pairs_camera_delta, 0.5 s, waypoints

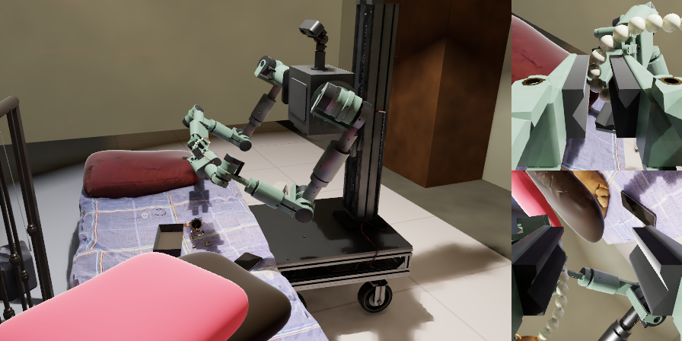R -227 -56 1832, 11 67 -73, 54 58 61, 40. L -232 -69 1757, -35 -32 88, 81 -57 12, 12. Base. Camera 858, 0 -94 -34

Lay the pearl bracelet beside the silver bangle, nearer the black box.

R: position x=+22 y=-60 z=+8 rotation rx=-7.8 ry=+4.7 rz=-8.2 grip=+1 | L: position x=+0 y=+0 z=+0 grip=-5 | base forward=+0 left=+0 turn_left=+0.0
